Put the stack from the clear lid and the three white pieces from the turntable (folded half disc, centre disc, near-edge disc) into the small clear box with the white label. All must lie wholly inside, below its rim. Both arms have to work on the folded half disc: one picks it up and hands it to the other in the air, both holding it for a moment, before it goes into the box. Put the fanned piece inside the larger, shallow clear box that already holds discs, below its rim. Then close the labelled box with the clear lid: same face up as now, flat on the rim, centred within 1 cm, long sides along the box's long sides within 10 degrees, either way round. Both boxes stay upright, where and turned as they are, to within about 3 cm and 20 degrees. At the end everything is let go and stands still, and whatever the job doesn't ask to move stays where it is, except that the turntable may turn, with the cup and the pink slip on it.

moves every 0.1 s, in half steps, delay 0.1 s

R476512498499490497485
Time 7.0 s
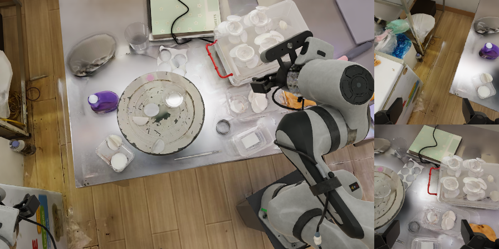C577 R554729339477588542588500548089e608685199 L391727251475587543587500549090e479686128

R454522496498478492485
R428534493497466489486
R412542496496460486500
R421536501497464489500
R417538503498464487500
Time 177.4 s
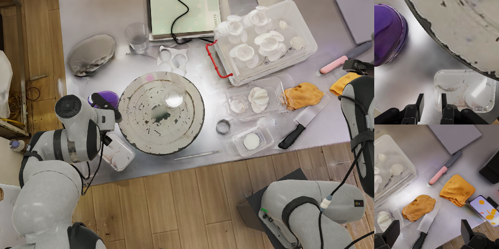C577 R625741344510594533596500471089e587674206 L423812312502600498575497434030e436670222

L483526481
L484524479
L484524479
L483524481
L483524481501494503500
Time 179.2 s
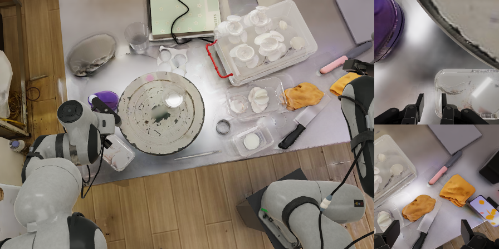C577 R625741344510594533596500471089e587674206 L421819311502600498575498434030e435673226

L502496492
L501496491
L501496491
L500496493
L501496491
L501496491
L501496491
L501496491
L501496491
L500494493
L500494493
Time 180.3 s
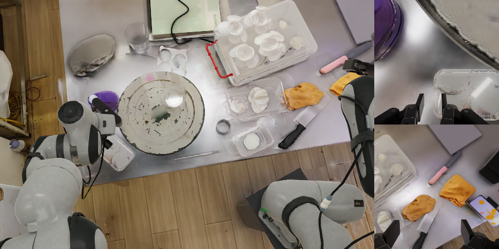C577 R625741344510594533596500471089e587674206 L421820310502600498576498435030e435673226

L500492496
L500492496
L500492496
L502502497
L502510497
L502516497
L501520498
L500522500
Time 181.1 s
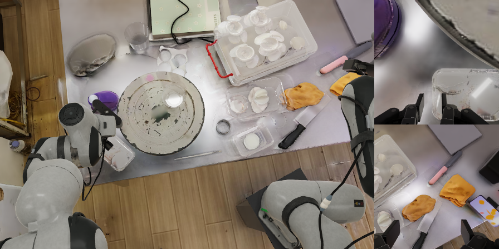C577 R625741344510594533596500471089e587674206 L421821309502600499576498435030e435673226

L499524502
L498526503
L498528503
L499526506
L499520506
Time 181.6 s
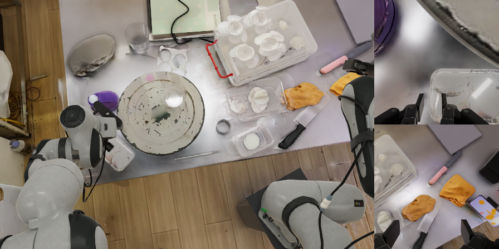C577 R625741344510594533596500471089e587674206 L422823309502600499576498435030e435674228

L499516506
L498512508
L498510508
L498510508
L496510507
L496510507
L498508508
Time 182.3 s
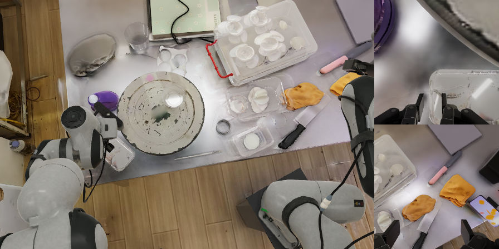C577 R625741344510594533596500471089e587674206 L422825309502600499576498435030e435675228

L498508508
L498506508
L498506508
L498506508
L498506508
L498506508
L498506508
L498506508
L499506506
L500506504
L499506502
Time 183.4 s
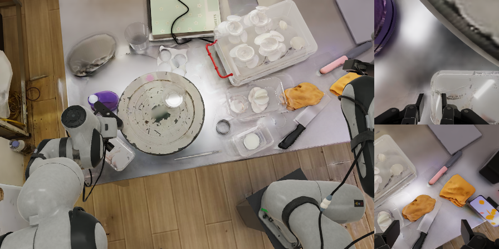C577 R625741344510594533596500471089e587674206 L421825309501600499576498435030e435675229

L500506500
L501506498
L501508498
L501508498500500500470
L501508498500500500470
L501508498500500500472
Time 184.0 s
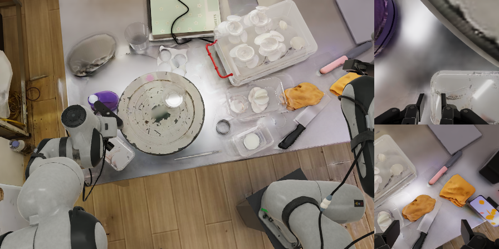C577 R625741344510594533596500471089e587674206 L421825310501600500576499435020e435675229

L500510493498500499489
L500508493
L500508493
L500508493
L500508493
L501508494
L501508494
L500508493
L500508493
L500508493
L500508493
L501508494
L501508494
L500508493
L500508493
L501508494
L500500493
L498490492
L492482486
L488474481
L482472478
L480470475
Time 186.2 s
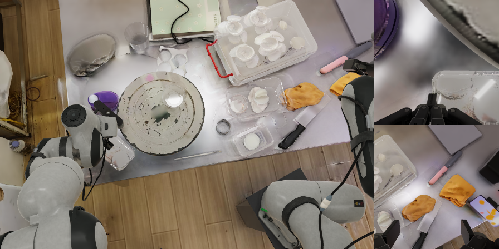C577 R625741344510594533596500471089e587674206 L421825310501600500576499435001e434675229

L479468472
L483464469
L489464471
L494464471
L497464473
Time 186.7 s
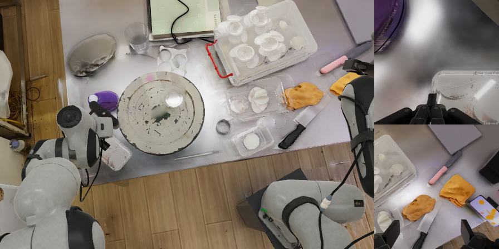C577 R625741344510594533596500471089e587674206 L418825310501600500577499437001e434675229

L500464472
L502466473
L500466472
L501466475
L501464475
L501464475
L501464475
L501466475
L501466475
L500466479
L501468482
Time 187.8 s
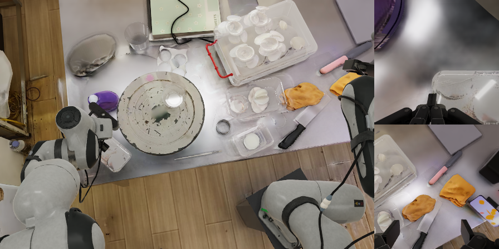C577 R625741344510594533596500471089e587674206 L418824308501600499577499436001e434675228

L502470485
L502472485
L501474487
L501474487
L503472488
L503472488
L503472488
L503472488
L503472488
L502474489
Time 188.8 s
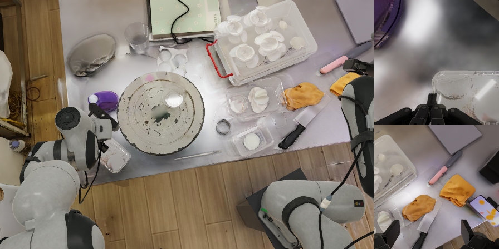C577 R625741344510594533596500471089e587674206 L417823307501600499576499435001e434674227

L504482493
L505490496
L507498500
L509502501
L508504502
